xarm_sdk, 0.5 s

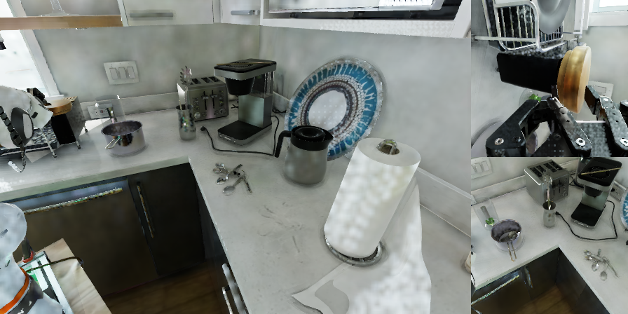R 301 552 223, 46 78 -43, 22 36 91, 41. Camera 147 -557 527, 63 57 -53, 66 -75 -1
arm.set_servo_cartesian([300.6, 552.4, 222.6, 115.2, -0.3, 149.6])
arm.set_gripper_position(404)

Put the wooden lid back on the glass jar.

arm.set_servo_cartesian([303.9, 558.6, 221.5, 114.5, -0.4, 149.8])
arm.set_gripper_position(403)
